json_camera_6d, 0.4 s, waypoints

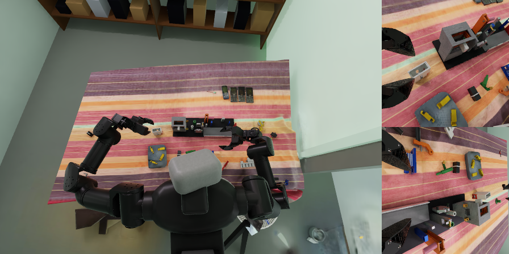R 181 77 1196, -71 12 70, 13 -95 29, 92. L -253 5 1176, 44 16 88, -41 91 4, 44. Camera 1286, -2 -30 -96
{"right": {"position": [0.181, 0.077, 1.196], "rotation": [-0.695, -0.298, -0.654, 0.132, -0.948, 0.291], "gripper": 0.092}, "left": {"position": [-0.253, 0.005, 1.176], "rotation": [0.800, 0.378, -0.465, -0.409, 0.912, 0.038], "gripper": 0.044}}

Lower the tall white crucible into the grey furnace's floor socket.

{"right": {"position": [0.181, 0.077, 1.196], "rotation": [-0.696, -0.298, -0.654, 0.132, -0.948, 0.291], "gripper": 0.092}, "left": {"position": [-0.287, 0.010, 1.187], "rotation": [0.779, -0.081, -0.621, -0.034, 0.985, -0.171], "gripper": 0.046}}
